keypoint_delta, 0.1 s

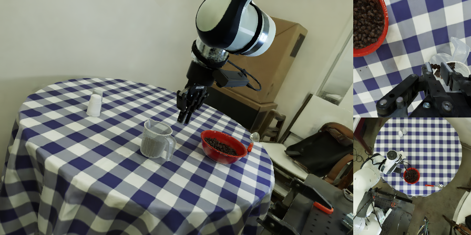R 98 247 620, -3 100 -1, -63 -3 -78, 18. Camera 375, 11 37 92, 96 -29 0

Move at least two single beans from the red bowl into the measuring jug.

R467505500498499489519501517
